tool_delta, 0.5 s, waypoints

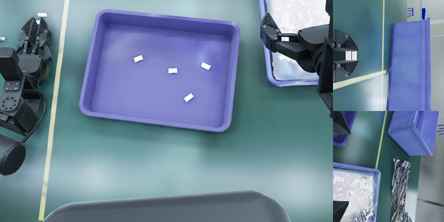R 203 638 338, -12 58 81, 99 -1 16, 108. L -355 830 417, 1 23 97, 100 0 -1, 19. Camera 853, -5 97 23, 100 5 0

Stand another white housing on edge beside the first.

L502500515500500500481
